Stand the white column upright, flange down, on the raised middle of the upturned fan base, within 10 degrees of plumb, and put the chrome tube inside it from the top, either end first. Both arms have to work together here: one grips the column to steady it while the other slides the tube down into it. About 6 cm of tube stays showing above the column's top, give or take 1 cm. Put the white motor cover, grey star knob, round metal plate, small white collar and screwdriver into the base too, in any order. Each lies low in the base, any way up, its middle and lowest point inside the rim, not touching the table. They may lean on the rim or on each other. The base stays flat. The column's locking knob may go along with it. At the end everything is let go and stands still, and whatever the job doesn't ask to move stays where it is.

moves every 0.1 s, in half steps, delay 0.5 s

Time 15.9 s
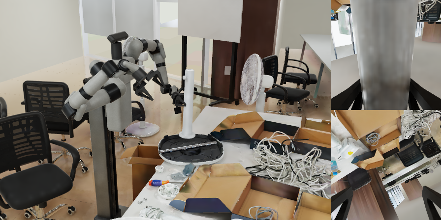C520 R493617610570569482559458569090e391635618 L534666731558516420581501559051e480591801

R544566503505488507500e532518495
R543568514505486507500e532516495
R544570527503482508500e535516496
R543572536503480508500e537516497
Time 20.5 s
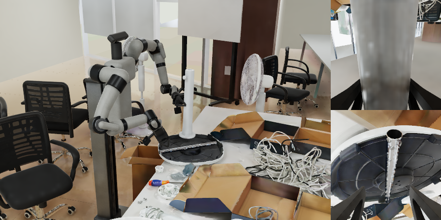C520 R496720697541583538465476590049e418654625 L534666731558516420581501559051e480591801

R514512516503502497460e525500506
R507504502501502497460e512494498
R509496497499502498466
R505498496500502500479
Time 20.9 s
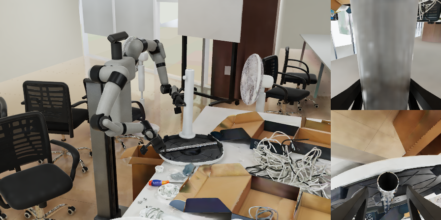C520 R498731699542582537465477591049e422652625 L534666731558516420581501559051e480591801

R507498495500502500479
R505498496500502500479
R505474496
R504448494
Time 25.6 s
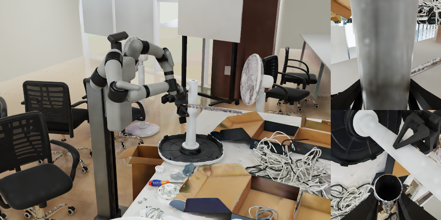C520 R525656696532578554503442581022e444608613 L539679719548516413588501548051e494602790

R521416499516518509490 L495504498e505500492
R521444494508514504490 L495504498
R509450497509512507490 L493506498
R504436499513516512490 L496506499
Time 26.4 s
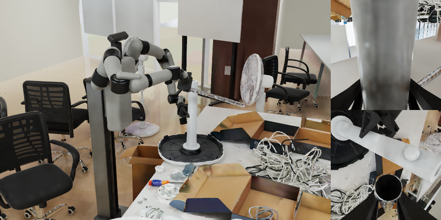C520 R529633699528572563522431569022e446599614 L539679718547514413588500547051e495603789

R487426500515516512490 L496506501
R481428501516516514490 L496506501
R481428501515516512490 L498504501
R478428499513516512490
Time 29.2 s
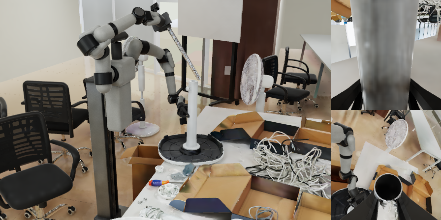C520 R501550716543539581583448480022e413558624 L539679718547514413588500547051e495603788

R495490515502502499490
R494496517
R495498515503502501490
R497500510
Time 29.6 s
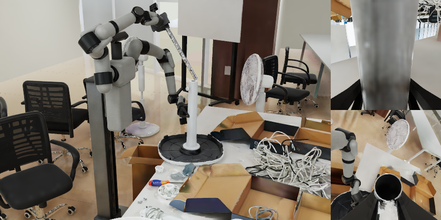C520 R500552721543540581585451479022e414556626 L539679718547514413588500547051e495603788

R498500505
hold
hold
hold
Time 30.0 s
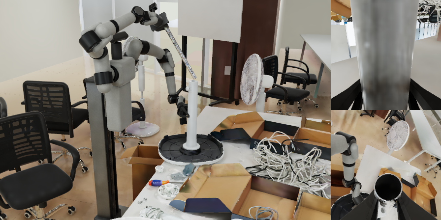C520 R499550724544538581584450478022e414555627 L539679718547514413588500547051e495603788

hold
hold
hold
hold
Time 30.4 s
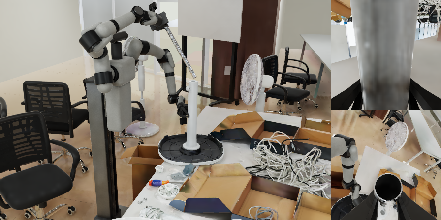C520 R498550724544538581584451478022e414555627 L539679718547514413588500547051e495603788

R502508499
R503518501
R498522501
R499520498
R493510498
R487508498e470496506
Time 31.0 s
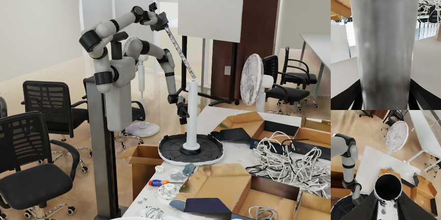C520 R498551725544539581584451478022e414555627 L539679718547514413588500547051e495603788

R483510500e465496510
R477508502
R497500503499498509490
R524492502501498519490
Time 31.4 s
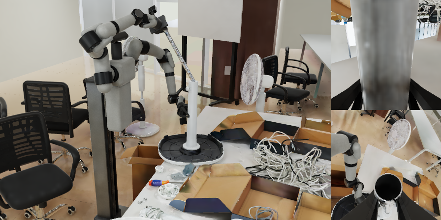C520 R497555725544539581584451477022e412555627 L539679718547514413588500547051e495603788

R547484500501498527490
R554484502502496529490
R555484505500496530490
R554484508500496530490
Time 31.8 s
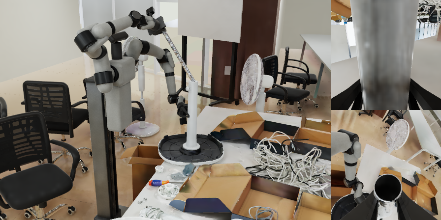C520 R495556725545539580584451477022e411555628 L539679718547514413588500547051e495603788

R552490509499494526490
R550496509500494523490
R527502509499496515490
R522502509500496513490
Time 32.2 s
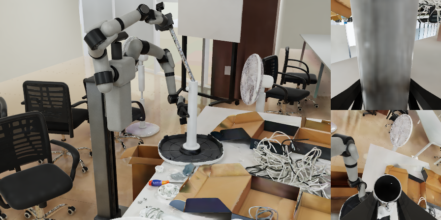C520 R510550723538545581591469474022e425552632 L539679718547514413588500547051e495603788

R526498508500494513490
R529500504501496515490
R519500506502496510490
R515500505503496508490
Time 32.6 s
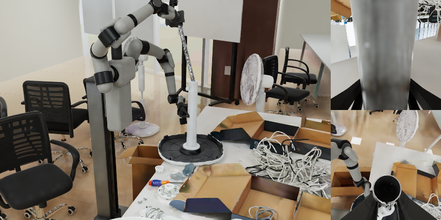C520 R519549723532550581595480475022e435551636 L539679718547514413588500547051e495603788

R513500506502496506490
R510500505
R510500505501498504490
R511500502502498506490
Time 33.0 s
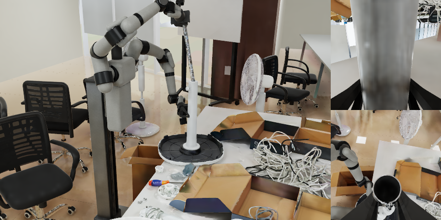C520 R524549723528552581596486476022e441551640 L539679718547514413588500547051e495603788

R513500502500498506490
R511498500
R504498501
R498498501
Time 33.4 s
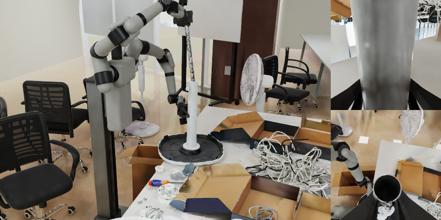C520 R527549723526552581596488476022e444551642 L539679718547514413588500547051e495603788

hold
hold
R517510500502498506490
R537520502502498512490
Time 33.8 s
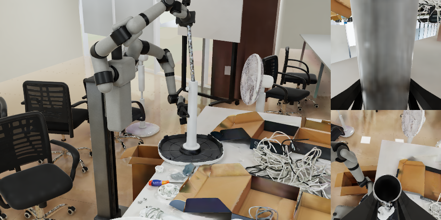C520 R530549723525553581597491476022e446551644 L539679718547514413588500547051e495603788

R544536503501500515490
R539548503500500513490
R520562503501498508490
R508572499
R501552502
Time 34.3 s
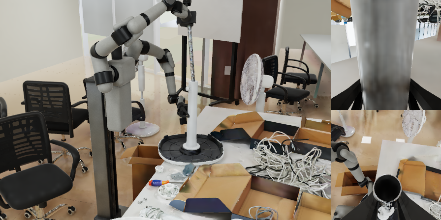C520 R533550723523553581597494477022e449552645 L539679718547514413588500547051e495603788

R501546497
R499558498
R498550501
R501552497
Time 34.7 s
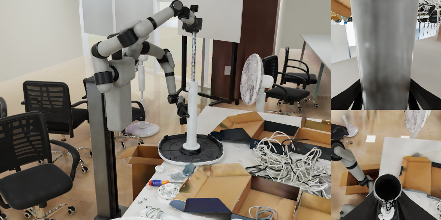C520 R537562725519555581597500477022e454555646 L539679718547514413588500547051e495603788

R499558498
R498546501e509528478
R501554497e511532477
R501560497
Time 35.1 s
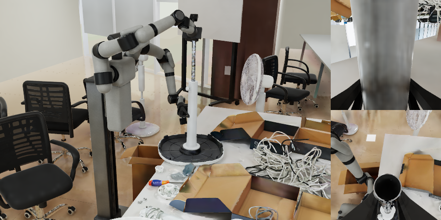C520 R538574724519555581597501477022e454560640 L539679718547514413588500547051e495603789

R500548500
R500552500
R500564500
R500550500
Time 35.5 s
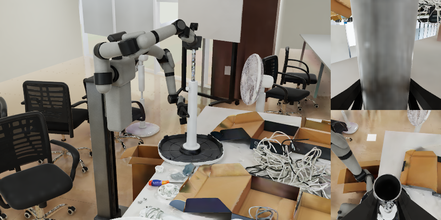C520 R537584724519555581597501477022e456565636 L539679718547514413588500547051e495603789

R500554500
R500560500
R499548503
R500550500
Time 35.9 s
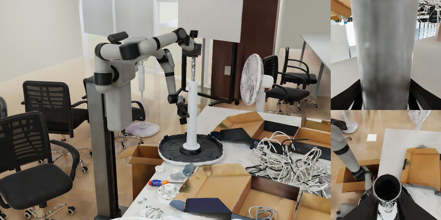C520 R537596724519555581597501477022e457569634 L539679718547514413588500547051e495603789

R498550501
R499548503
R500544500
R499532503
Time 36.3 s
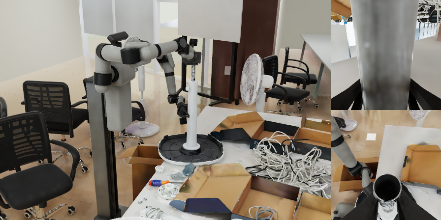C520 R538607724519555581597501477022e458574632 L539679718547514413588500547051e495603789

R498526505
R499518504
R501514502
R501514502
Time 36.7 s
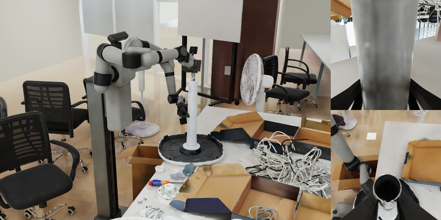C520 R538615723519555581597501477022e459577630 L539679718547514413588500547051e495603789

R501514502e504518494
R501516502
R501516502
R499508503
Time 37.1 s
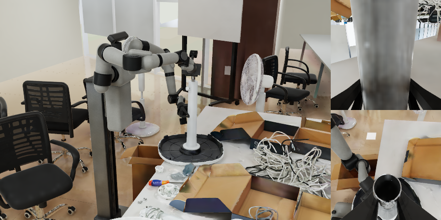C520 R538619723519555581597501477022e459580629 L539679718547514413588500547051e495603789

R499506503
hold
hold
hold
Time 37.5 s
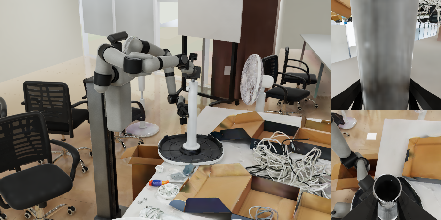C520 R538622723519554582597501477022e460582629 L539680718547514413588500547051e495603788

R499502503499500498540 L501500502500500500539
R499500503499500498540 L501500502500500500539
R499500503502498499540 L501500502500500500534
R500500500502498499540 L501500502500500500513
R500500500500500500528
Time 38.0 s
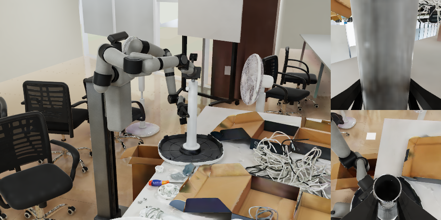C520 R538622723519555582597501476022e460582629 L539679718547514413588500547051e495603788

R499500498500500500514
hold
hold
hold
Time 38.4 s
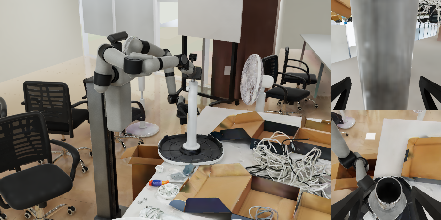C520 R538622723520554582597500476076e460583629 L539680718547514413588500547088e495603788

hold
R494484477 L485492524
R487468454 L473484548
R489472434497498497500 L471478568503496501500
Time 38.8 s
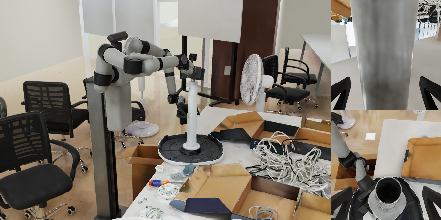C520 R538622724520554582597500477090e459582628 L539680718547514413588500547088e494602789

R493478433494494496500 L482472568503494501500
R488492438492490496500 L487468564503494501500
R493514445488486491500 L503474567506484506500
R497536450483482489500 L521476569510478509500
R498538465487484492500 L524478553509482507500
R497550463487484494500 L526480554510480509500e451466530
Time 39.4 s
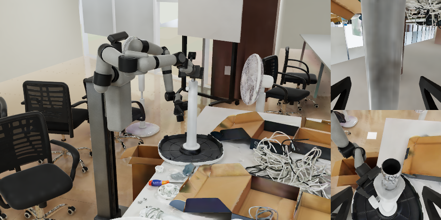C520 R534619714517556581598500480090e453580625 L534677729548517414587501549088e490598793

R498556458484480491500 L526482559511476513500e445466531
R499546462487486494500 L522486554510480509500
R497548463485486495500 L518488555510480509500
R496552461481478490500 L526482554510478511500
